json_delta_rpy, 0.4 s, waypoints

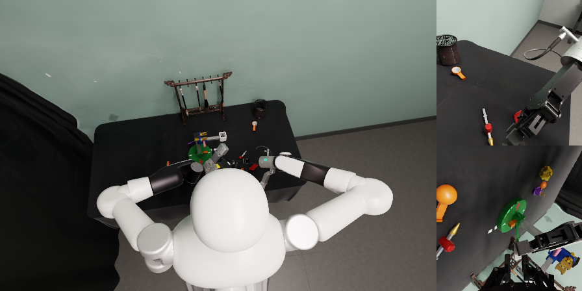R 393 -105 152, 33 76 -56, -21 63 74, 16. L 385 -78 146, 32 -77 -55, -88 -46 14, 17. Camera -40 21 1267, 43 -2 -90, -10 -99 -2

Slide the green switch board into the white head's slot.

{"right": {"position": {"x": 1.5, "y": 5.9, "z": -2.8}, "rotation": {"roll": 0.0, "pitch": 0.0, "yaw": 0.1}, "grip": 0.00}, "left": {"position": {"x": -0.3, "y": -0.2, "z": 0.3}, "rotation": {"roll": -0.1, "pitch": -0.1, "yaw": -0.1}, "grip": 0.00}}
